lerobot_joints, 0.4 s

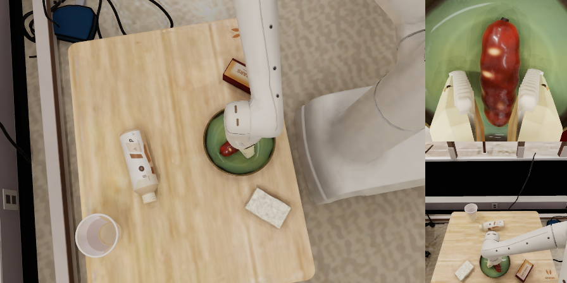R joints -13 45 71 113 -53 65 -122, 385 -7 32, 0 0 -100, 45 -90 0, 70. Camera 503 197 1048, -4 -21 -98, -98 18 0
{"j1.pos": -13.4, "j2.pos": 45.3, "j3.pos": 70.8, "j4.pos": 113.2, "j5.pos": -53.1, "j6.pos": 64.7, "j7.pos": -122.0, "grip.pos": 48}

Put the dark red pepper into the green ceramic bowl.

{"j1.pos": -17.3, "j2.pos": 36.5, "j3.pos": 74.0, "j4.pos": 110.2, "j5.pos": -42.5, "j6.pos": 68.4, "j7.pos": -130.6, "grip.pos": 57}
